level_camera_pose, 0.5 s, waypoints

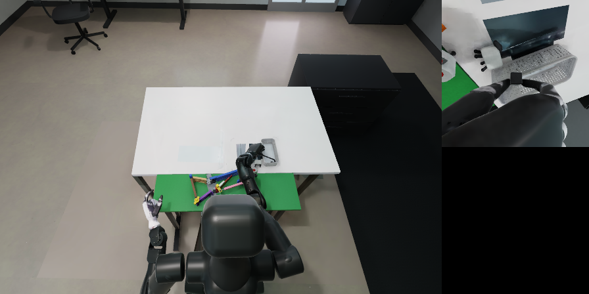R 240 1160 732, 50 85 18, 17 -30 94, 14, tips 3 94 165, 2 130 184, -10 96 122, -27 101 119, -48 106 117. L -322 1081 434, 46 -41 79, -86 3 51, 52, tips -5 92 166, -4 159 173, 7 110 114, 24 113 115, 42 111 114. Camera 1249, 1 83 56, 100 -1 0
R560790433550585518517470594014t500500500i500500500m500500500r500500500l500500500 L419770359546459579414503551052t500500500i500500500m500500500r500500500l500500500

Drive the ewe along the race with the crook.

R557774433550585518517471594000 L419770358546459579414503551057t500501500i500499500
